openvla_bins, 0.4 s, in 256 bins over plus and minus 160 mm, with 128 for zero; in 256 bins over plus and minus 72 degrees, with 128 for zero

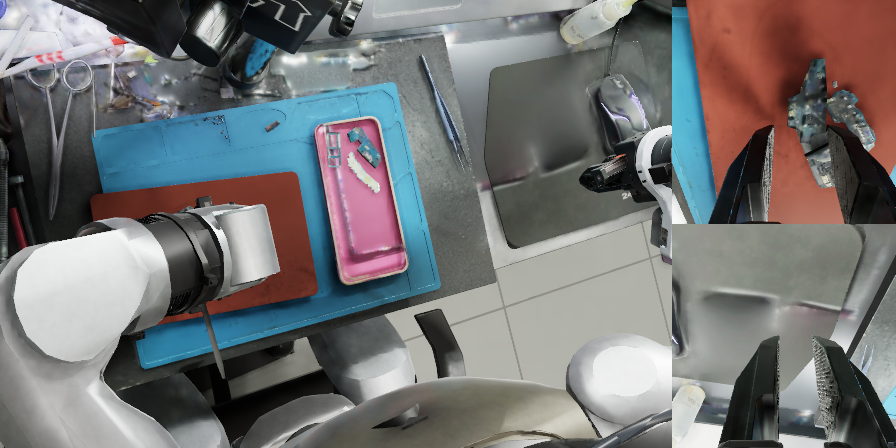R 274 -51 749, -32 6 94, -86 41 -32, 17. L -143 30 671, -32 7 94, -22 -98 -1, 29. Camera 702, 33 -6 -94

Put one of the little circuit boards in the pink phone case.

128 128 128 128 128 128 49 128 127 128 128 128 128 0
